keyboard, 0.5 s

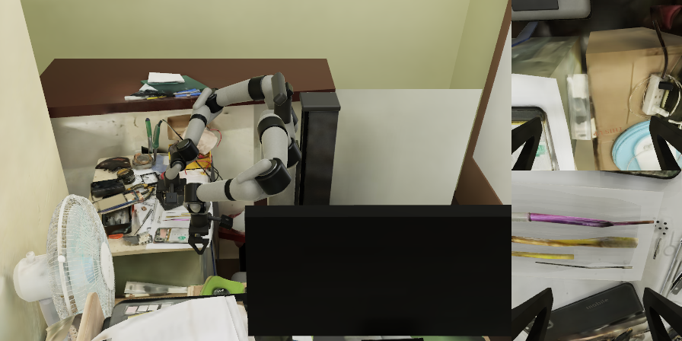R -307 1190 1521, -1 100 2, -100 -1 -10, 75. L -184 1182 1295, 0 100 -1, -1 -1 -100, 89. Base. Camera 1245, 0 56 83, 100 0 0

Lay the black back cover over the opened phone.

R> d24 f11 s8 k2 e22 l2 z15 L> a2 w3 x23
